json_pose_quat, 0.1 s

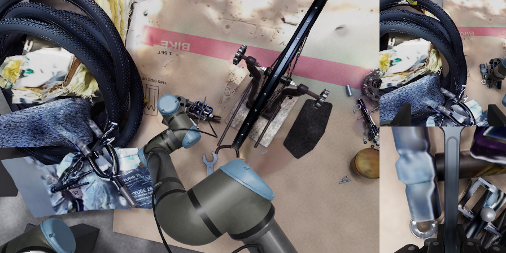R 569 105 43, -6 0 -100, -2 -100 0, 15. L 375 434 752, 49 -1 -87, 0 -100 1, 87. Camera 381 -141 1217, 17 17 -97, 26 -96 -12
{"right": {"position": [0.569, 0.105, 0.043], "rotation": [0.002, 0.999, -0.012, -0.030], "gripper": 0.015}, "left": {"position": [0.375, 0.434, 0.752], "rotation": [0.006, 0.967, 0.000, 0.256], "gripper": 0.087}}

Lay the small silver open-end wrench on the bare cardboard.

{"right": {"position": [0.569, 0.105, 0.047], "gripper": 0.000}}
